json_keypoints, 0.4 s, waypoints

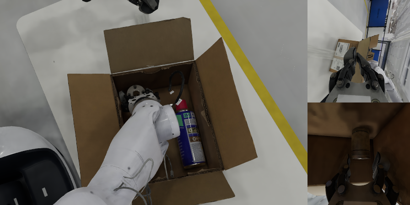R 440 -2 83, 8 61 -79, -99 13 0, 66. L 583 157 224, 53 -78 -34, 13 -33 94, 0. Camera 336 -331 1052, 14 28 -95, 89 -45 0
{"right": {"points": [430.4, -74.4, 177.9, 482.7, -7.1, 83.1, 397.4, 4.0, 82.9]}, "left": {"points": [519.1, 249.9, 264.7, 584.0, 153.5, 233.3, 581.5, 160.0, 214.5]}}

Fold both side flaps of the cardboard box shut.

{"right": {"points": [419.6, -109.3, 246.2, 480.6, -52.1, 153.7, 415.0, -43.8, 140.2]}, "left": {"points": [519.3, 249.6, 265.0, 584.1, 153.2, 233.5, 581.6, 159.7, 214.8]}}
